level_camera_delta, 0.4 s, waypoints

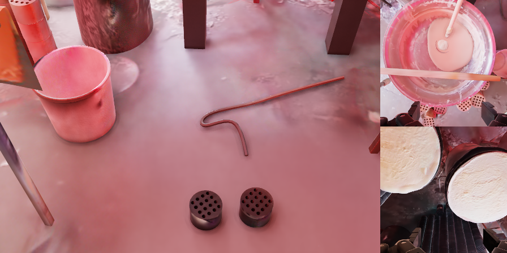R 709 46 1810, 5 89 46, -99 0 11, 88. L -420 160 1565, -14 99 3, 12 5 -99, 88. Camera 1205, -2 76 64, 100 2 0

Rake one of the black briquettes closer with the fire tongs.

L502538318502434487500
